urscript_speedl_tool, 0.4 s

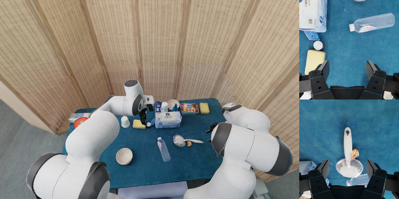R 398 964 505, -59 81 7, -11 1 -99, 58. L -52 802 545, 16 99 1, 8 0 -100, 58. Camera 1099, -2 74 67, 100 3 0

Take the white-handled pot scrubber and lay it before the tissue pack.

halt
